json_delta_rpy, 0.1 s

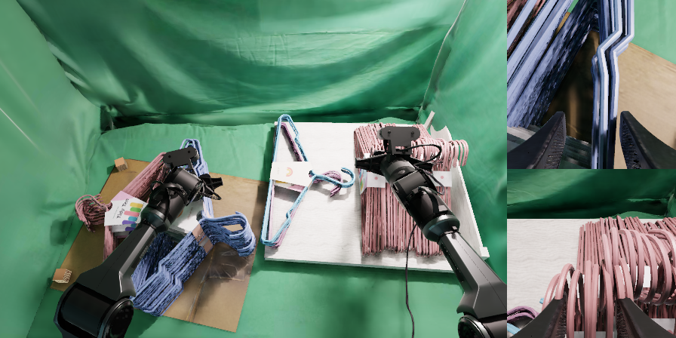R 476 -252 228, 79 -5 -62, -6 -100 0, 33. L 419 223 178, 51 15 -85, 27 -96 -1, 39. Camera 2 3 910, 54 8 -84, 3 -100 -8

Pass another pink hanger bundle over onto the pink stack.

{"right": {"position": {"x": 1.5, "y": 0.0, "z": -1.2}}, "left": {"position": {"x": -1.2, "y": -0.3, "z": 3.7}}}
